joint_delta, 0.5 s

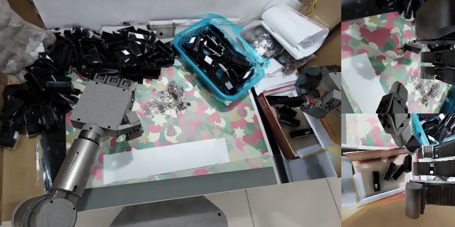R joints -91 53 -129 138 143 63 60, 473 -364 158, 2 20 -98, -86 51 8, 20, tips -59 -75 129, -65 -106 129, -35 -109 117, -6 -90 64. L joints -79 -109 -87 110 -31 -31 -130, 480 126 114, -15 -22 -96, 98 11 -18, 39, tips -57 85 126, -63 130 122, -39 155 128, -11 105 33. Camera 276 105 655, 34 -17 -92, -12 -98 13

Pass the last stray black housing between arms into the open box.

R484443502472495507531499t499500500m500500500r500500500 L500500500500500500500503t500500500i500500500m500500500r500500500
